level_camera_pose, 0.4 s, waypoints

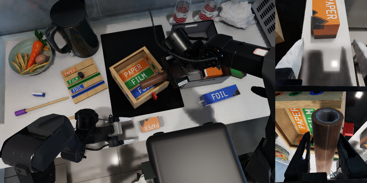R 101 582 241, -29 94 17, 40 28 -87, 30. L -26 698 61, 89 43 18, 20 -1 -98, 67. Camera 743, 0 96 29, 100 0 0
R525645310471594517540528413030 L493674265589543518520499402067

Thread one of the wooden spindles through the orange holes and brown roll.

R515646319466591523545537419000 L484670264588543519521500402068
